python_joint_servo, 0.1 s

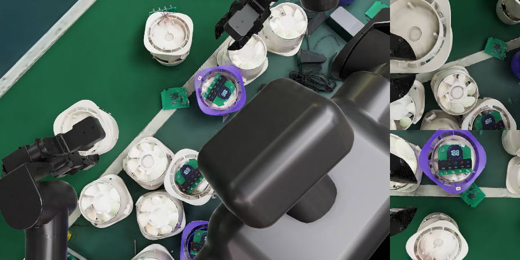R joints 17 -78 15 -127 -3 23 41, 311 -271 184, 18 36 -91, 98 2 20, 36. L joints -26 52 -42 -119 -24 28 -86, 364 187 224, -6 -24 -97, -94 34 -2, 21. Camera 107 85 1187, 10 -12 -99, -75 -66 0
right.servo_j([0.295, -1.369, 0.270, -2.218, -0.059, 0.407, 0.715])
right.gripper.move(0.036)
left.servo_j([-0.453, 0.912, -0.731, -2.076, -0.423, 0.492, -1.505])
left.gripper.move(0.021)

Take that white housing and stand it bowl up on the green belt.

right.servo_j([0.172, -1.305, 0.417, -2.314, 0.191, 0.661, 0.846])
left.servo_j([-0.549, 0.872, -0.894, -1.993, -0.649, 0.457, -1.554])
left.gripper.move(0.000)
